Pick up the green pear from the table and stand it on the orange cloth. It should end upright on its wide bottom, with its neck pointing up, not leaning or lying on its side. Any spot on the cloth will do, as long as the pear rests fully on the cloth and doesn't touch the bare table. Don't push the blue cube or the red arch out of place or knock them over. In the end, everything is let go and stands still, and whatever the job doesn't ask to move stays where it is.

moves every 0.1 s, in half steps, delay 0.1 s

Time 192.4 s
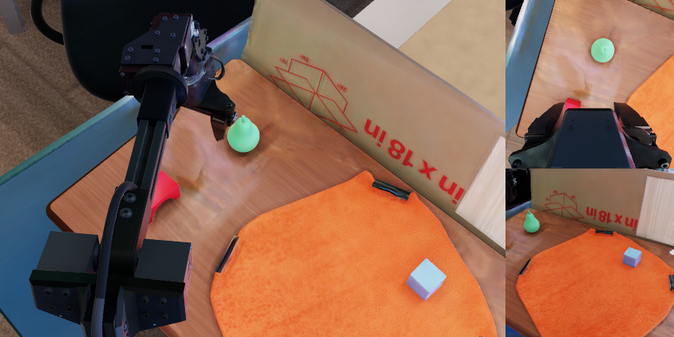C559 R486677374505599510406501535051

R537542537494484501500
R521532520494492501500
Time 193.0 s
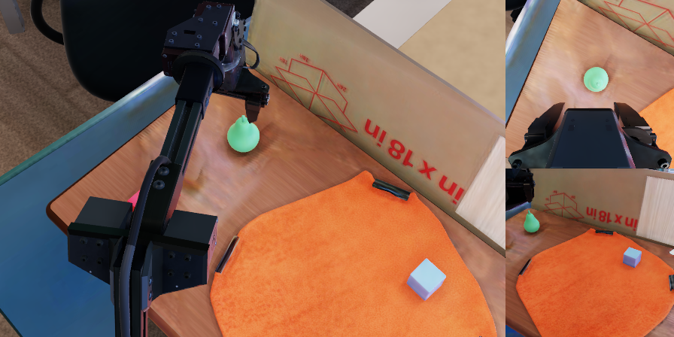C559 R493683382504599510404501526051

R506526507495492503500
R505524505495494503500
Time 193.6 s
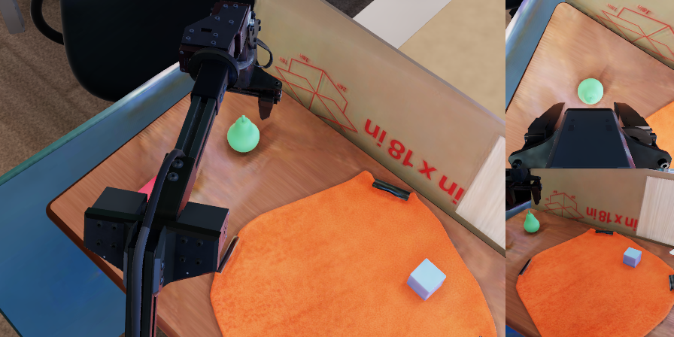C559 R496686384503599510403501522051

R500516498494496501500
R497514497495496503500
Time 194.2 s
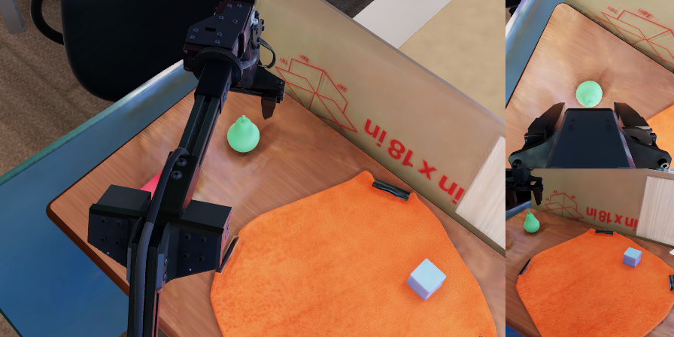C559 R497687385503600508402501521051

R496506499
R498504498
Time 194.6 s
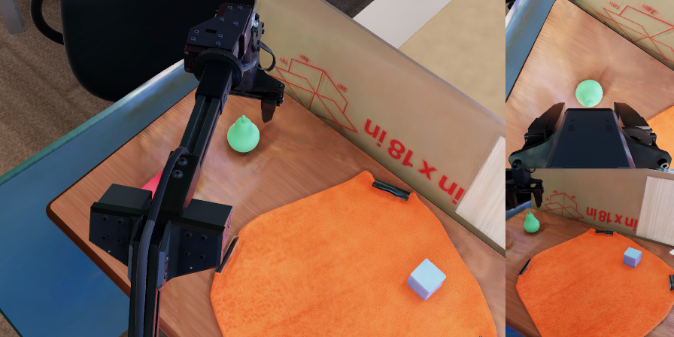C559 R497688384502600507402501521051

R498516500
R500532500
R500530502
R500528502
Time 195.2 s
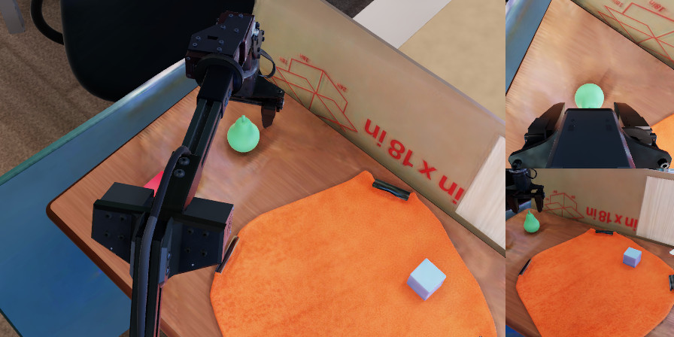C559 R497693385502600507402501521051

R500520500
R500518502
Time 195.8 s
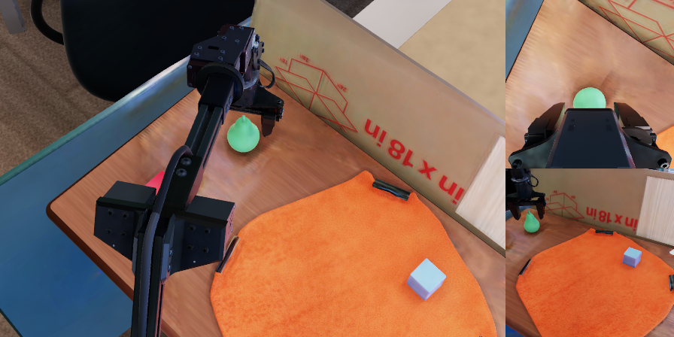C559 R497698385502600507402501520051

hold
hold
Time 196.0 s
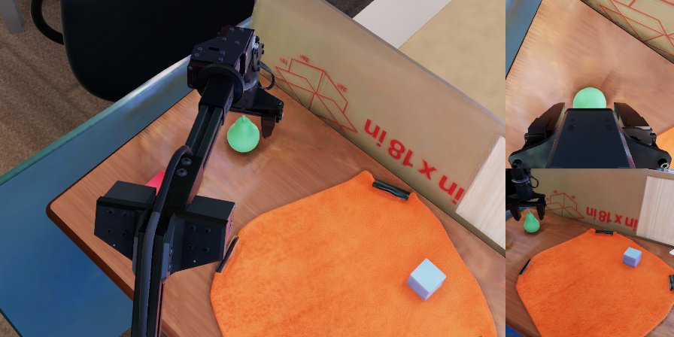C559 R497698385502600507402501520051

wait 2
R500502502502500500494
R500500500502500500494
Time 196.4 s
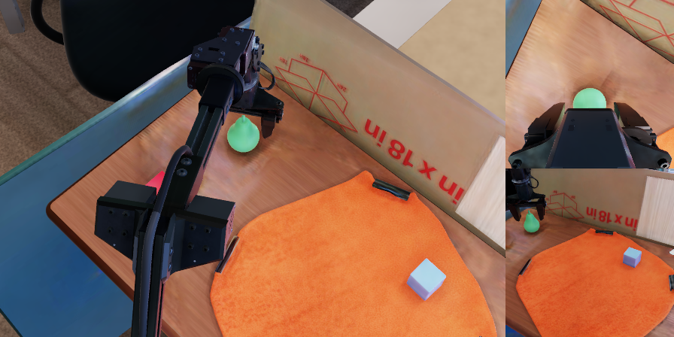C559 R497698385502600507402501520050

R500500500500500500488
R500500498500500500488
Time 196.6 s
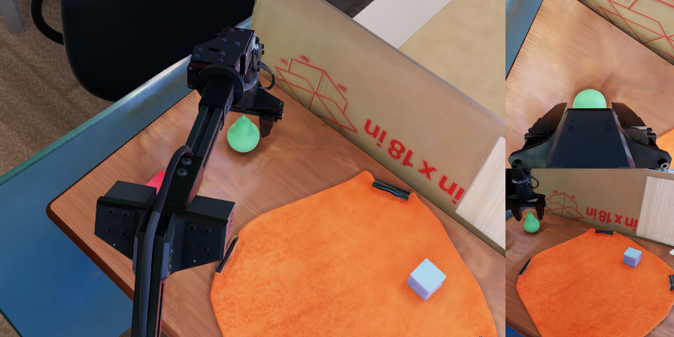C559 R497698385502600508402501520043

R500500500500500500488
R500500500500500500488
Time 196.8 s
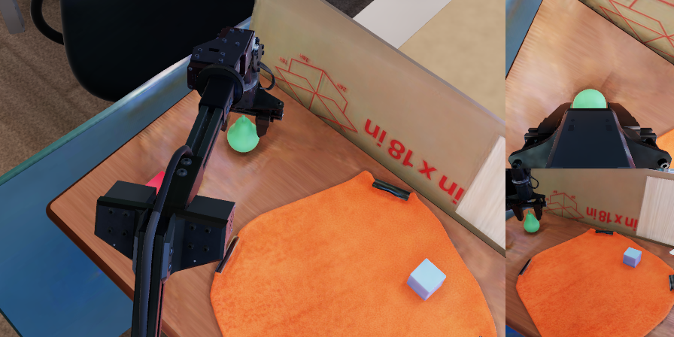C559 R497698385502600507402501520034

R500500500500500500488
R500498500500500500488
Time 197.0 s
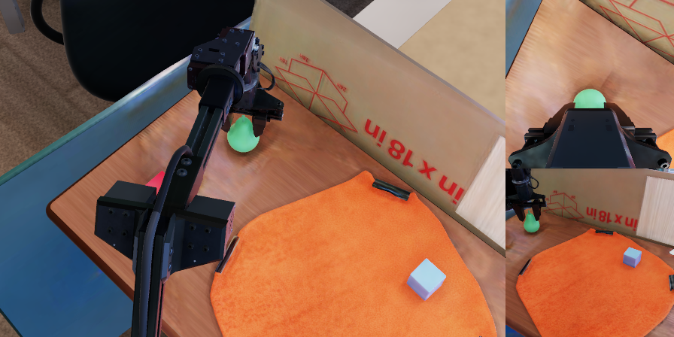C559 R497698385502600507402501520026

R500498500500500500488
R500500500500500500488
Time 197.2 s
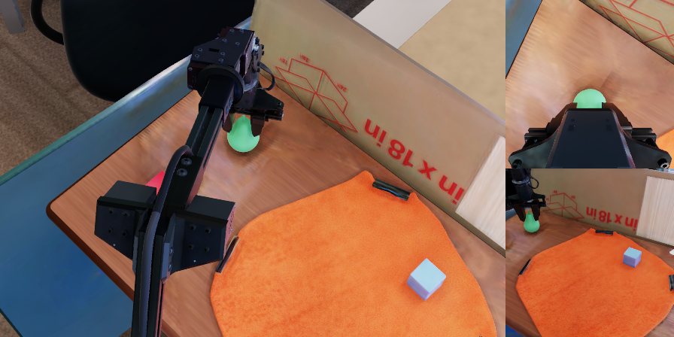C559 R497698385502600507402501520024

R500500500500500500488
R500500500500500500494
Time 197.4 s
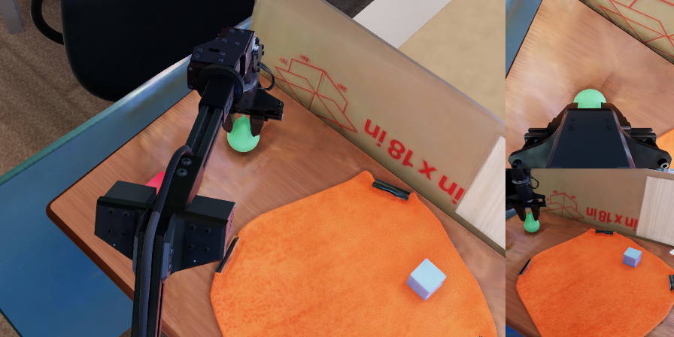C559 R497698385502600507402501520023

R500500500500500500494
R500476500500500500494
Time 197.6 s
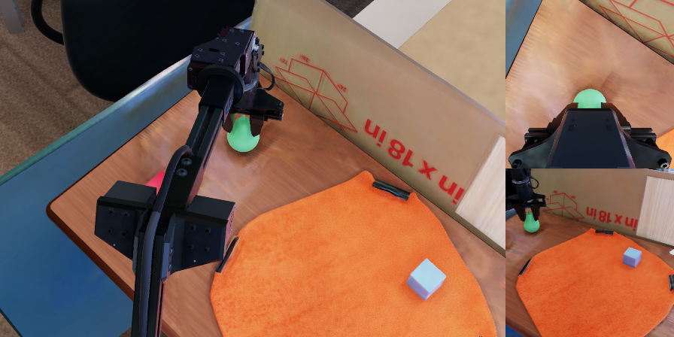C559 R497698385502600507402501520023

R502452498500500500504
R508436482
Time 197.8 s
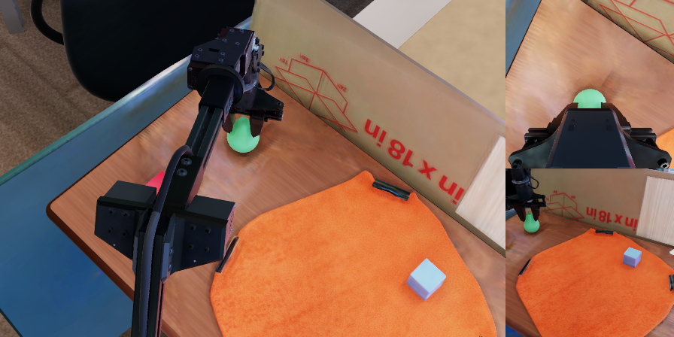C559 R496697384502600504402501520023

R516424472
R512448479
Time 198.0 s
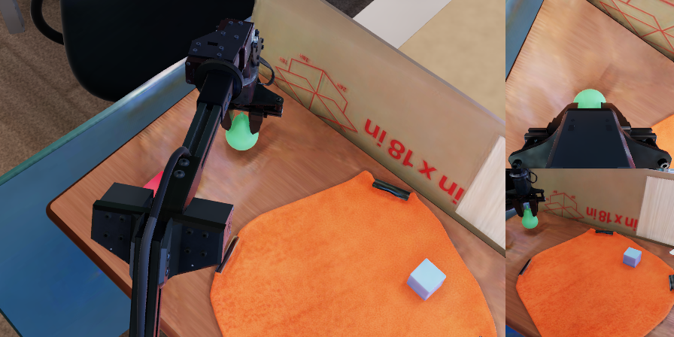C559 R497689383502600507402501519023

R510478490
R503496495
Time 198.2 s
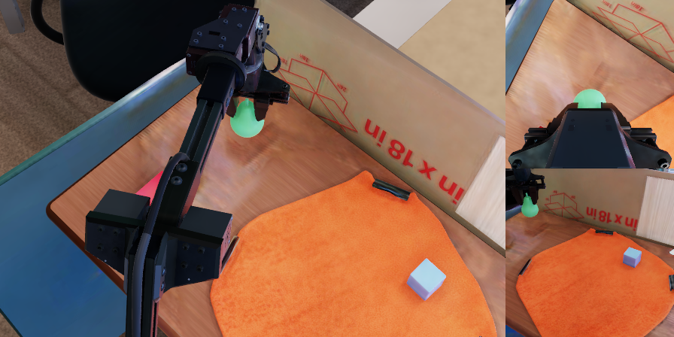C559 R498685382503599510402501520023

hold
hold
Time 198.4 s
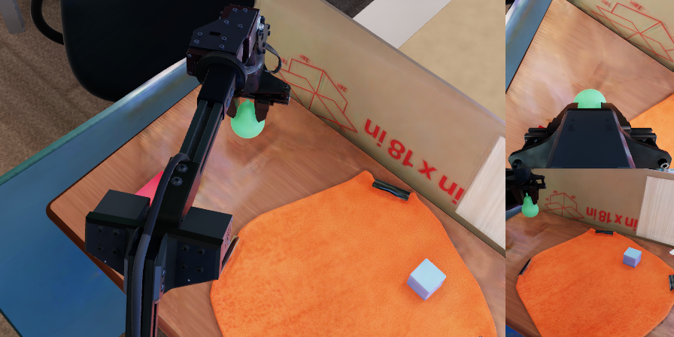C559 R498685382503600509402501520023

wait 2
R510500471500504500500
R521502446500508500500
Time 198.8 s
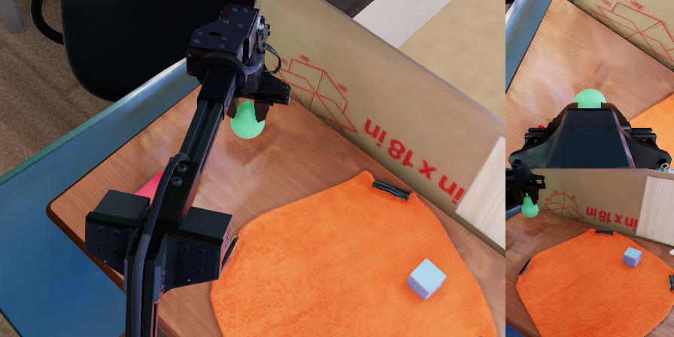C559 R498687379502600506402501520023

R530502434500510500500
R532496433504508499500
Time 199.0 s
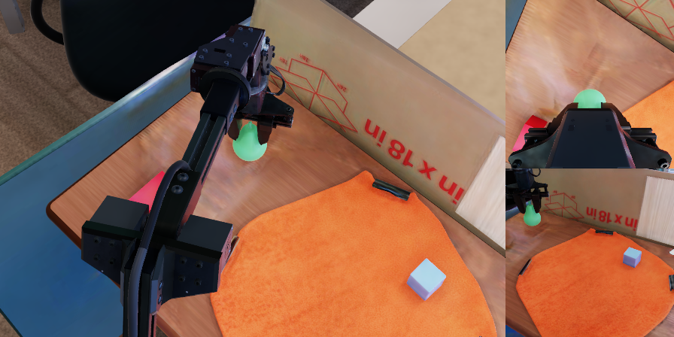C559 R501688372502600505403501524023

R532500431504508499500
R521498456504506499500
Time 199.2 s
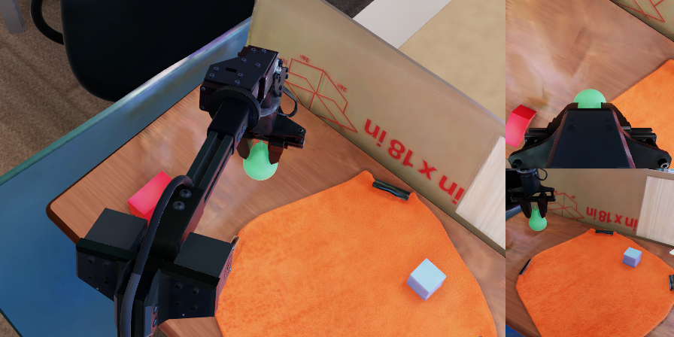C559 R503688365502600505403501525023

R521498456504506499500
R525500445504506499500
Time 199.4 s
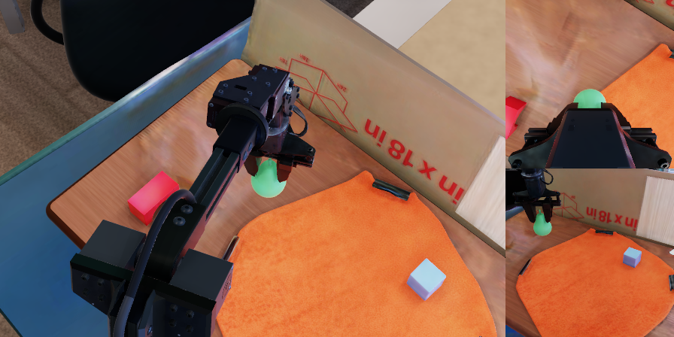C559 R505688362502600506404500527023

R530500432502508500500
R525498455503506497500
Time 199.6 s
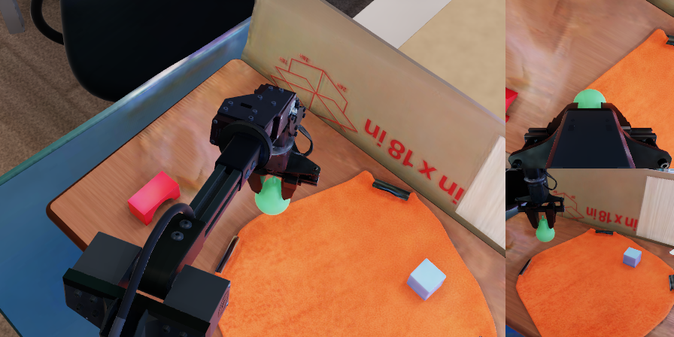C559 R507689354502600505404500528023

R520512469503506497500
R515524474
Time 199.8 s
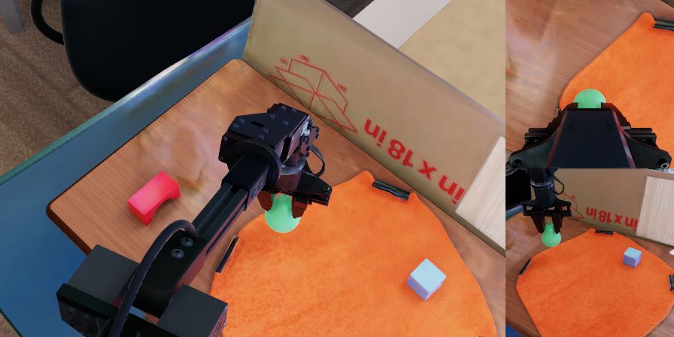C559 R509690352502600506405500530023

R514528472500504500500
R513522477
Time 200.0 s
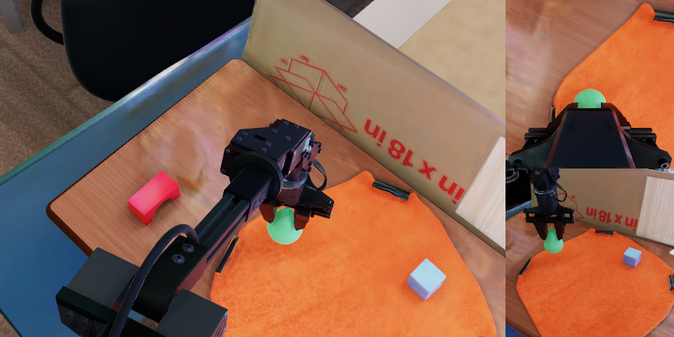C559 R510693348502600505405500531022

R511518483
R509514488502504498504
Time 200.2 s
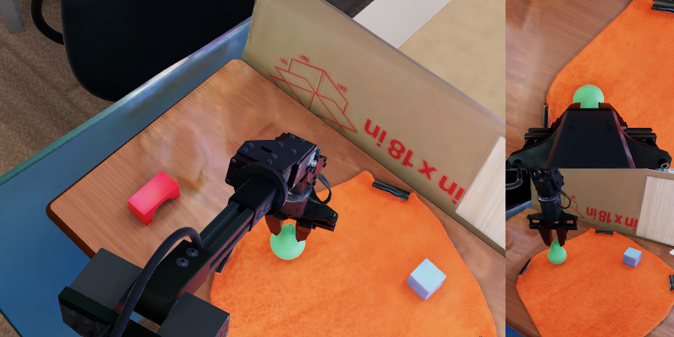C559 R511695347502600506405500531018

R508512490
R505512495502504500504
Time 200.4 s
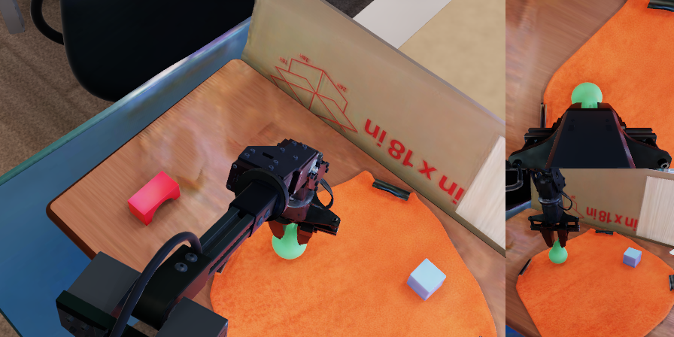C559 R511695346503600507405501532013

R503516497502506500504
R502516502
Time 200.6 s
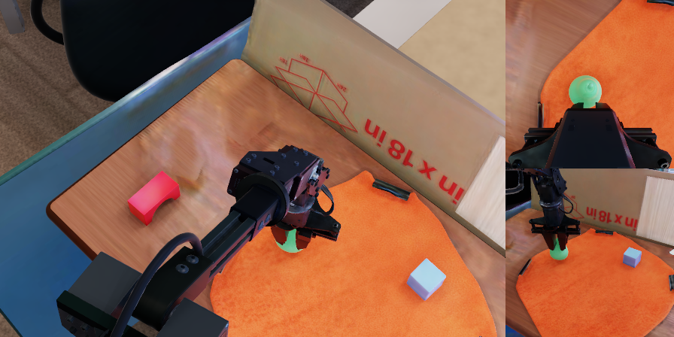C559 R512696345503600507406501533009

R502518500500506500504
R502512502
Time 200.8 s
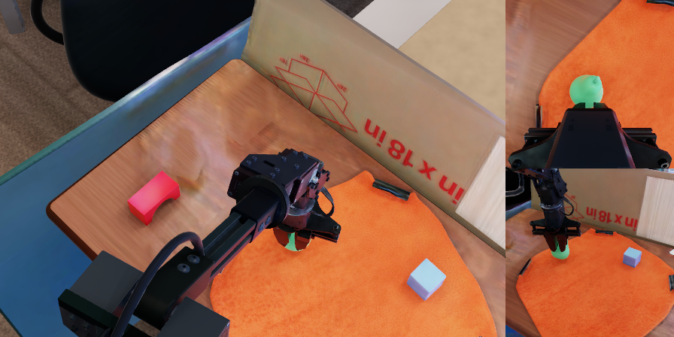C559 R512697346504600508406501533006

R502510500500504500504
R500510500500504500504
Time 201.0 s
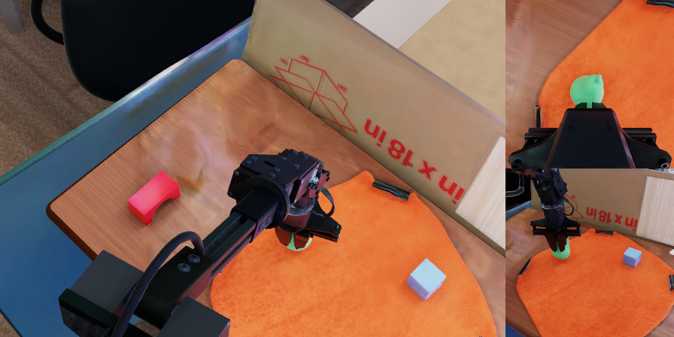C559 R512697346504600509406501533003

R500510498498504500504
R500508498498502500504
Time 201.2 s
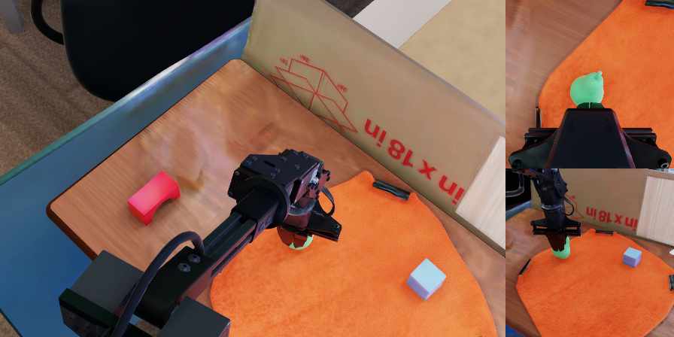C559 R512697346504600509406501534000

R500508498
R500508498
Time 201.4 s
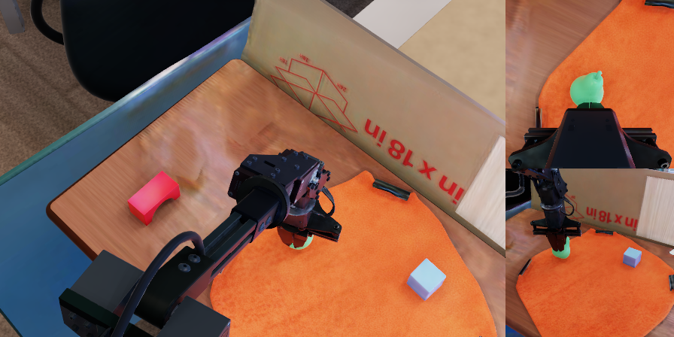C559 R512697346504600509406501534000

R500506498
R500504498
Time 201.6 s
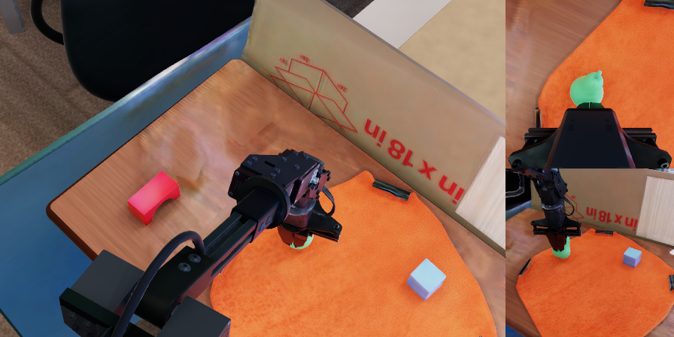C559 R512697346504599509406501534000

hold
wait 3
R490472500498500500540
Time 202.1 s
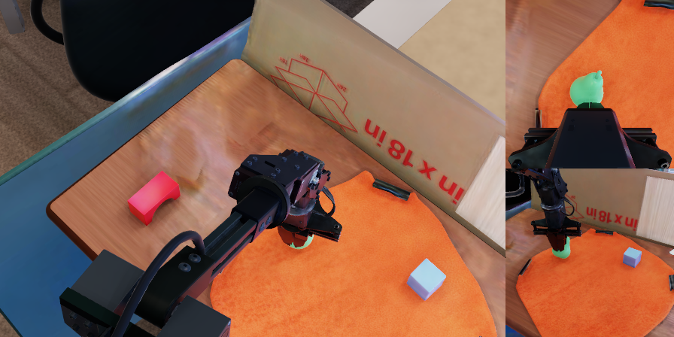C559 R512697346504599509406501534000

R482442500498500500540
R472444512502498500540
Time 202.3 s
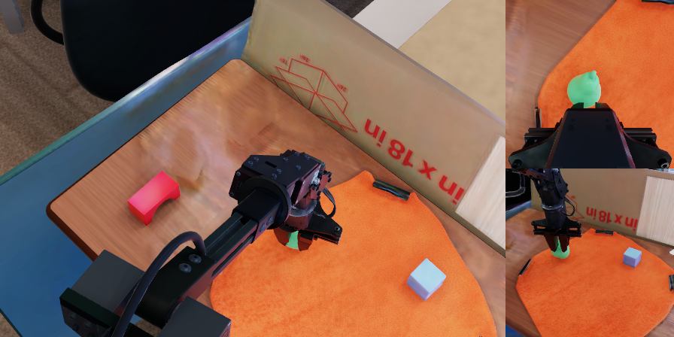C559 R510697344501600503407500537031

R468454530507498496520
R469464527505498497508
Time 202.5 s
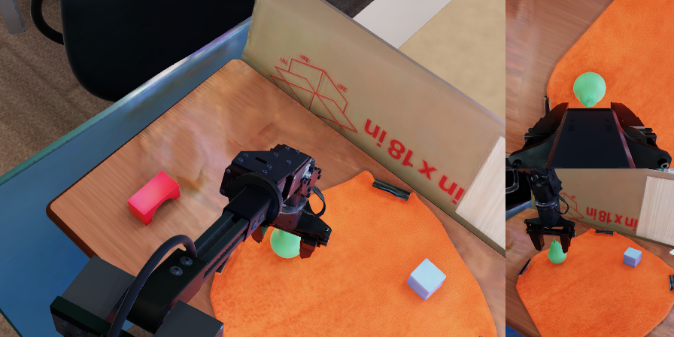C559 R507694345501600503407499537050

R475466526507496496500
R483470522507496496500
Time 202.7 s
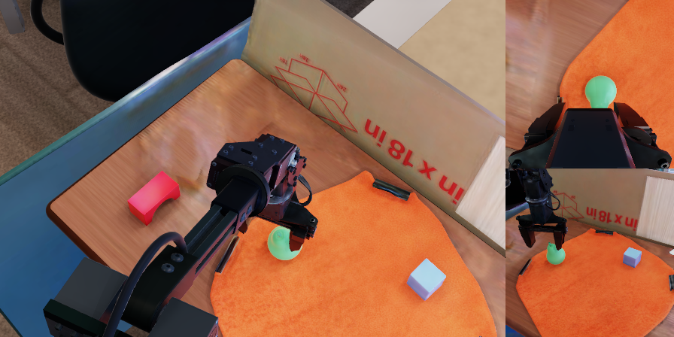C559 R504693347500600503407499537051

R486470520505498497500
R487472517505498497500
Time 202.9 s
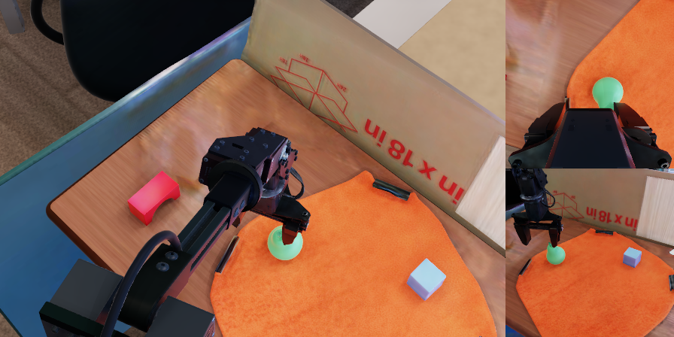C559 R502692348500600503407499537051

R489472517507498496500
R489474517507498496500
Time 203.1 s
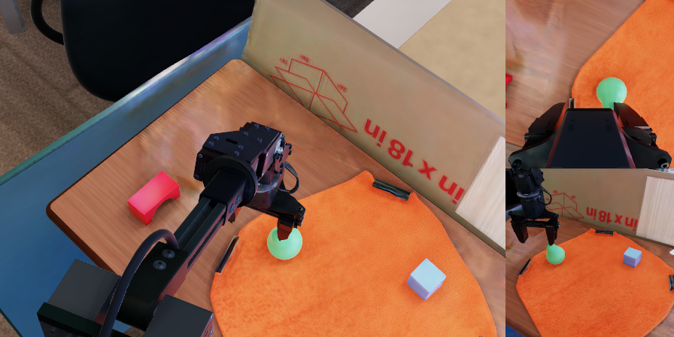C559 R501692349500600503407499537051

R489472517505498497500
R493474514505498497500
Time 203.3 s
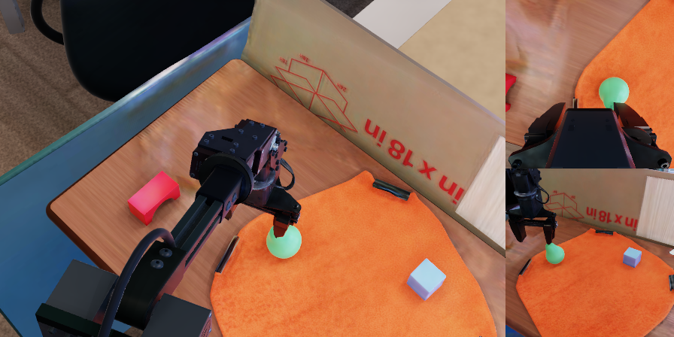C559 R500691349500600503407499537051

R496476511507496496500
R500480508506498499500
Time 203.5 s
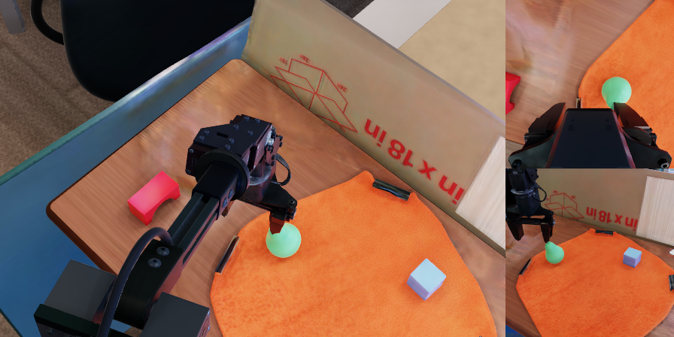C559 R500691350501600503407499537051

R502480508506498499500
R502480508505498497500
R502480508505498497500
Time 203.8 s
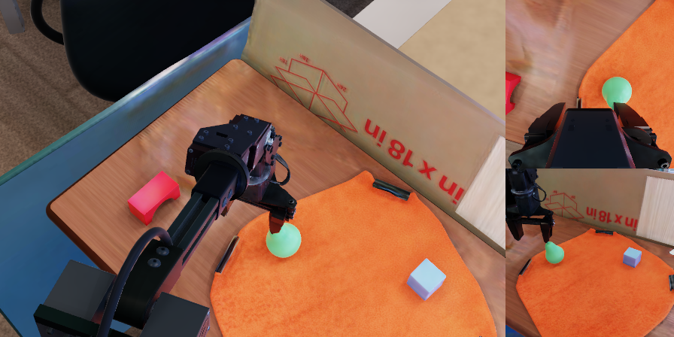C559 R500690350501600504407499537051

R501484506
R500490502
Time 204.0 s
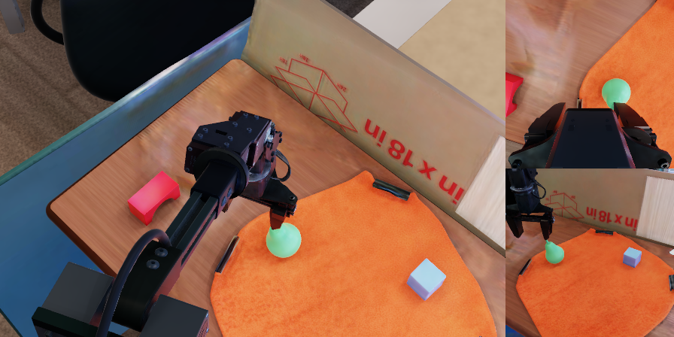C559 R500689351501600505407499537051

R500494502
hold
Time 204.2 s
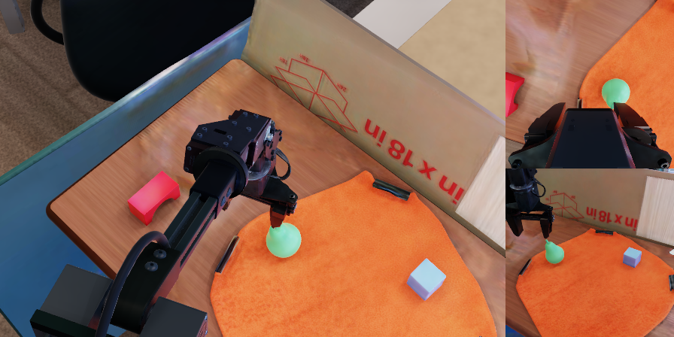C559 R500688351501600506407499537051

hold
hold
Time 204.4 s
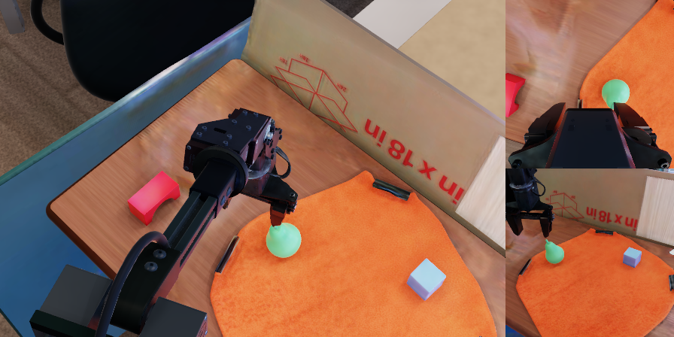C559 R500688351502600506407499537051

hold
R509506488499496486500
R521512475498494472500
R521522477501494467500
